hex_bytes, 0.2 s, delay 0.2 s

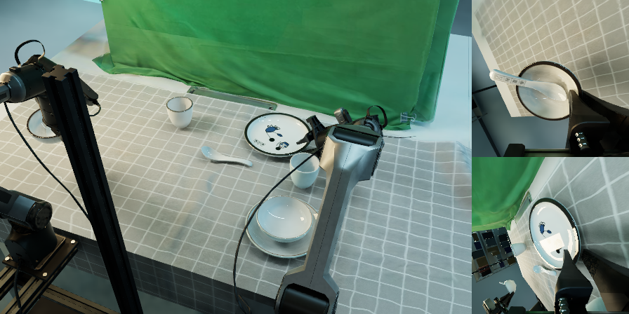R 184 805 928, -54 67 51, 47 74 -48, 27. L -410 687 839, -17 94 30, 71 33 -63, 9. Camera 838, 0 67 74, 100 0 0

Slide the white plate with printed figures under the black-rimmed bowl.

7F77F08078068107F9B798047FF802800800800FFF
